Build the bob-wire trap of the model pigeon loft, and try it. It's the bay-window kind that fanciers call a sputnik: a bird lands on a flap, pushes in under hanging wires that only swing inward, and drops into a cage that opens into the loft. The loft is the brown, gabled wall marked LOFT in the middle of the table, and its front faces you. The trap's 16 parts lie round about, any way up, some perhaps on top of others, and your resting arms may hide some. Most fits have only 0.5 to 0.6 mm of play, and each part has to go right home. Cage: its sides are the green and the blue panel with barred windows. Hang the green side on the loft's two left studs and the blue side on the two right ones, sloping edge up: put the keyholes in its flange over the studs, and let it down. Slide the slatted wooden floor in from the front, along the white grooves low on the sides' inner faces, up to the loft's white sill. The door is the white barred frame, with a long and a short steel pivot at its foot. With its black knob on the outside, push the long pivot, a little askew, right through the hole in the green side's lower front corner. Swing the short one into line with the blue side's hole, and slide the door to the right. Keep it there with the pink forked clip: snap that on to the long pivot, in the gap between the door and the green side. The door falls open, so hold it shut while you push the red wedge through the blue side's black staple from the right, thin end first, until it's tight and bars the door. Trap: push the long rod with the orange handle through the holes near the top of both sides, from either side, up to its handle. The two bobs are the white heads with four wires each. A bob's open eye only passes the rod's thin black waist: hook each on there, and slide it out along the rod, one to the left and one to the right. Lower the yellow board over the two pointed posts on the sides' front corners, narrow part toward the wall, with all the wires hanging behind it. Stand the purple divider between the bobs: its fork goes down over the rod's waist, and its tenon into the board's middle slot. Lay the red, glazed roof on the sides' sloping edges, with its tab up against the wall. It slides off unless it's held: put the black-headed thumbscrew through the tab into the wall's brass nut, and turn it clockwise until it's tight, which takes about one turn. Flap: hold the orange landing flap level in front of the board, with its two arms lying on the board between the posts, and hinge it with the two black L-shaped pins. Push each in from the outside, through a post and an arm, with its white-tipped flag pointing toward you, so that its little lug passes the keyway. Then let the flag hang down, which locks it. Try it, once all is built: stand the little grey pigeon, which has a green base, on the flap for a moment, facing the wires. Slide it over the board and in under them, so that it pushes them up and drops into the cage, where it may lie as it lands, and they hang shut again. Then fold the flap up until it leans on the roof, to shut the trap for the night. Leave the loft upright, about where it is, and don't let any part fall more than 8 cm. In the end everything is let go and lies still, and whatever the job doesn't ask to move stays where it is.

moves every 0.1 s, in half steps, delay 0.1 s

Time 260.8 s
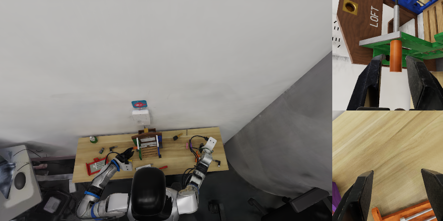C564 R569788324522582553592502460051e542739264 L456752310558537573507587450024e414727235

R503486499495412470500
R498484490489412472500
R495484484485414472500
R491480478479416474500
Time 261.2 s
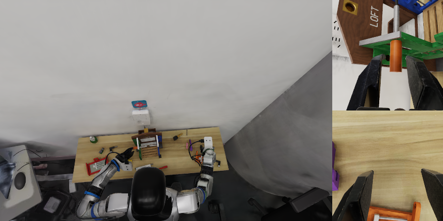C564 R567786323501584553597485521051e553734259 L456752310558537573507587450024e414727235

R484482470477416475500
R490478462475418474500
R484480456471418477500
R491474451470420474500
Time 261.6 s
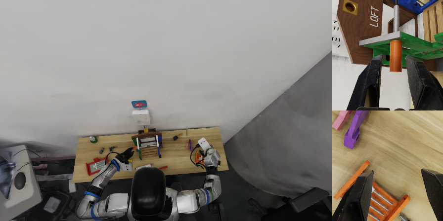C564 R563783316489593535570483569051e560727258 L456752310558537573507587450024e414727235

R490474448468420475500
R496468453471428477500
R499470453471436477500
R505470467480452481500
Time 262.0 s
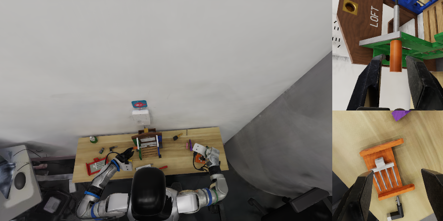C564 R561780307489599512535492593051e564721258 L456752310558537573507587450024e414727235

R506474479487464485500
R509478496496482491500
R512482508503494495500
R515484514507502495500
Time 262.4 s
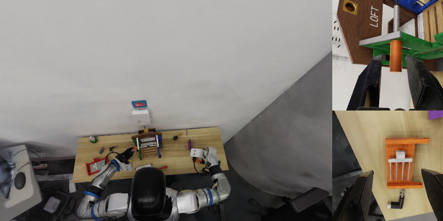C564 R559779303492600502518499598051e565718258 L456752310558537573507587450024e414727235

R517484515509502496500
R517484515509504496500
R518484513506504496500
R512488512506504496500
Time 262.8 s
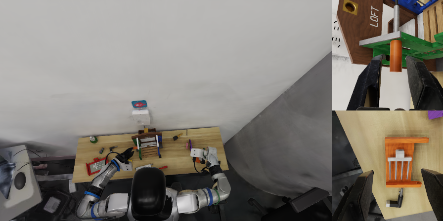C564 R560778304493600504518497598051e565718258 L456752310558537573507587450024e414727235

R509492509
R506494505
hold
hold
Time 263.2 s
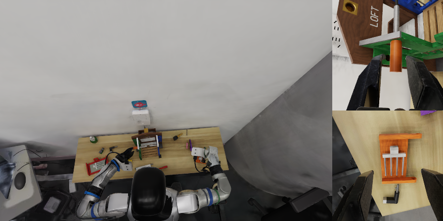C564 R561777305494600505519496598051e565717258 L456752310558537573507587450024e414727235

hold
hold
R497524501499498502481
R497544501499498502481
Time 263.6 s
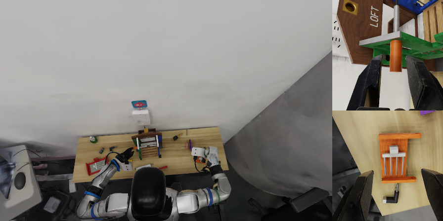C564 R561777305494600505519496598043e565718258 L456752310558537573507587450024e414727235

R500542500499498502490
R499536502
R498534504
R495534502499496502500
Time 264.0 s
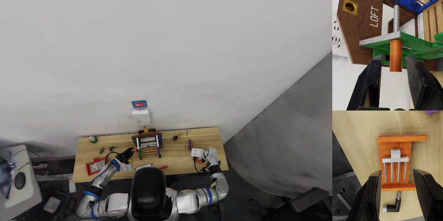C564 R561785305493600505519496598033e563721259 L456752310558537573507587450024e414727235

R497530501
R497524501
R496520500
R496518500
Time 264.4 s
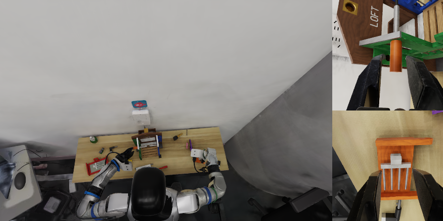C564 R562789305493600505518496598033e561723261 L456752310558537573507587450024e414727235

R493520501
R493520501
R496516500
R495510502
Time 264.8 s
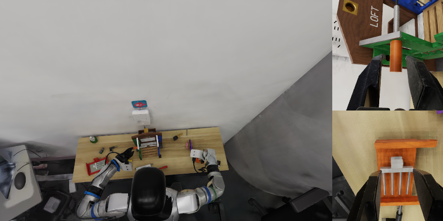C564 R562791305493600505518496598033e561724261 L456752310558537573507587450024e414727235

R493506501
R493504501
R493502501
R493502501
